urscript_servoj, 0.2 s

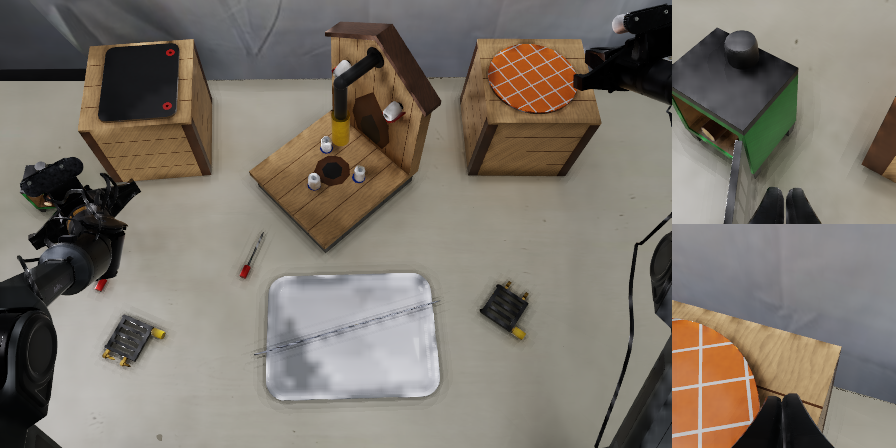R joints -20 137 -120 54 44 -67, 617 -388 195, 79 30 -53, 35 -94 0, 0. L joints 2 106 -49 -74 -28 49, 430 410 89, 63 47 -62, 59 -81 -2, 0. Camera 4 6 852, 45 0 -89, 0 -100 -1
servoj([-0.3492, 2.3845, -2.0872, 0.9342, 0.7651, -1.1757]) # right
rq_move(255) # right
servoj([0.0269, 1.8587, -0.8609, -1.2994, -0.4915, 0.8632]) # left
rq_move(255) # left

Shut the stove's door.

servoj([0.0074, 1.9598, -0.9176, -1.3870, -0.4751, 0.8657]) # left
